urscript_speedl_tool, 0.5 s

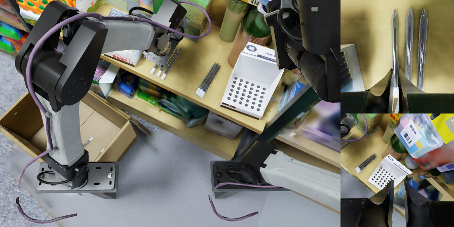R 196 342 295, -1 43 90, 92 -36 18, 15. L -27 689 477, 10 87 49, 87 17 -47, 7. Camera 1154, 1 92 39, 100 -1 0

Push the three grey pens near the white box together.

speedl(in_tool([0.000, 0.000, 0.000, 0.00, 0.00, 0.00]), a=5) # right
rq_move(212) # right
speedl(in_tool([0.007, -0.005, -0.021, 0.00, 0.04, -0.02]), a=5) # left
rq_move(191) # left
